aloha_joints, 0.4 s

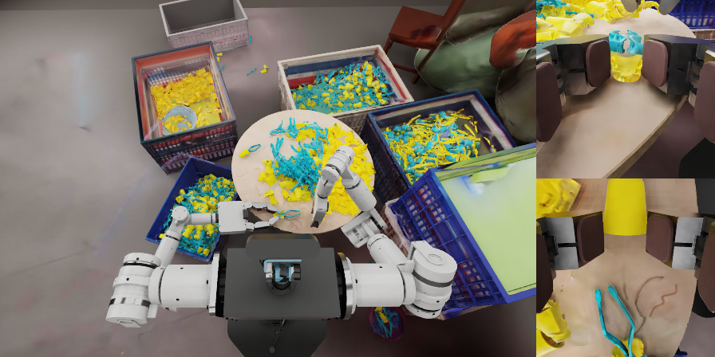R joints 144 -98 53 88 -146 133 153, 367 -185 28, -1 0 -100, -98 20 1, 33. L joints -81 -82 105 -102 -84 68 83, 384 0 19, 12 -98 -17, -99 -12 -1, 28. Camera -102 27 1354, 46 1 -89, 0 -100 -1
[-1.413, -1.426, 1.837, -1.787, -1.468, 1.181, 1.451, 0.28, 2.506, -1.714, 0.931, 1.530, -2.551, 2.313, 2.673, 0.33]

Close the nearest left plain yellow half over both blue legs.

[-1.413, -1.426, 1.837, -1.787, -1.468, 1.181, 1.451, 0.28, 2.595, -1.714, 0.872, 1.488, -2.427, 2.294, 2.342, 0.32]
